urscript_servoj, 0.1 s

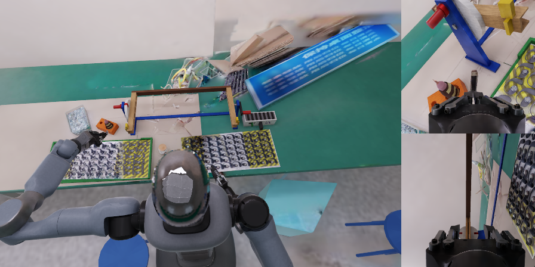R joints -129 68 29 131 93 -9 -28, 252 -115 178, 88 47 -3, -3 0 -100, 43. L joints 35 1 17 -93 -42 7 27, 517 469 129, 65 -25 -72, -69 -60 -41, 5. Camera -116 -39 1245, 47 -3 -88, -6 -100 0
servoj([-2.2442, 1.1813, 0.5107, 2.2885, 1.6303, -0.1586, -0.4852]) # right
rq_move(149) # right
servoj([0.6094, 0.0208, 0.2932, -1.6309, -0.7287, 0.1231, 0.4638]) # left
rq_move(243) # left

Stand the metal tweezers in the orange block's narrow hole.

rq_move(147) # right
servoj([0.4932, -0.1527, 0.2067, -1.3058, -0.8180, 0.2856, 0.6986]) # left
rq_move(255) # left
